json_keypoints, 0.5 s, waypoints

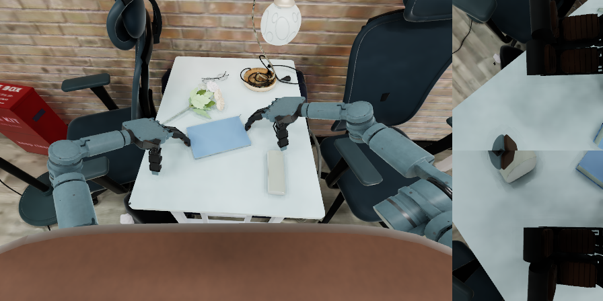R 534 -173 33, -35 -22 -91, -81 -41 42, 144, tips -79 -42 124, -124 -201 94, -102 -219 84, -14 -81 62, 5 -92 53. L 447 209 30, -38 18 -91, 86 -28 -41, 144, tips -82 47 121, -115 206 92, -91 220 85, -12 82 61, 8 92 53. Base. Head 0 56. Camera 61 -2 640, 57 0 -82, 0 -100 0
{"right": {"points": [576.2, -146.7, 141.7, 600.4, -139.9, -1.6, 466.8, -206.9, 67.0], "thumb": [-78.9, -42.4, 123.7], "index": [-123.5, -201.0, 94.5], "middle": [-101.7, -218.8, 84.0], "ring": [-14.0, -81.3, 61.6], "little": [5.4, -91.8, 52.9]}, "left": {"points": [492.1, 187.5, 139.2, 517.7, 186.2, -3.8, 376.1, 232.5, 64.1], "thumb": [-81.9, 47.2, 120.8], "index": [-115.3, 205.6, 91.6], "middle": [-91.2, 220.2, 84.5], "ring": [-12.1, 82.3, 61.0], "little": [8.2, 91.7, 53.2]}, "base": [0.0, 0.0, 0.000], "head": [0.000, 0.975]}

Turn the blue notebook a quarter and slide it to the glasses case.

{"right": {"points": [531.3, -140.9, 142.4, 555.5, -134.0, -1.0, 421.8, -201.2, 67.8], "thumb": [-78.6, -42.6, 123.7], "index": [-122.1, -199.0, 96.5], "middle": [-101.4, -218.4, 84.6], "little": [5.4, -91.8, 52.8]}, "left": {"points": [505.3, 200.6, 140.2, 530.6, 198.2, -3.7, 392.0, 257.5, 67.6], "thumb": [-81.2, 47.0, 120.7], "index": [-113.7, 202.7, 94.3], "middle": [-91.8, 221.3, 83.3], "little": [8.2, 91.6, 52.9]}, "head": [0.000, 0.973]}
